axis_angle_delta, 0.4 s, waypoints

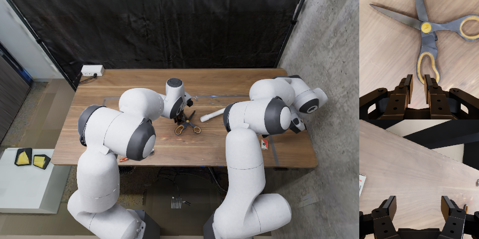R 425 -438 121, -26 68 -69, -8 70 71, 58. L 528 12 83, 0 -1 -100, -71 -70 1, 16. Camera -97 -27 1106, 53 2 -85, 1 -100 -2

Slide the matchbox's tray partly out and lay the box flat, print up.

right position: -0.1 -2.2 -1.5; rotation: -0.93 -0.11 -0.34 25.3; gripper: 5.8
left position: 0.0 0.0 0.0; rotation: 0.92 -0.29 0.25 0.1; gripper: 1.7
